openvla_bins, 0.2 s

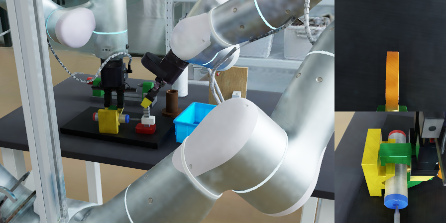R -61 -27 1216, -56 72 41, 17 -38 91, 12. L -165 6 1278, 0 92 39, 98 6 -16, 20. Camera 560, -1 -92 -39

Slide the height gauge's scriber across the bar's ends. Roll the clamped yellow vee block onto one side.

128 129 127 128 128 128 0 128 128 128 128 128 128 0
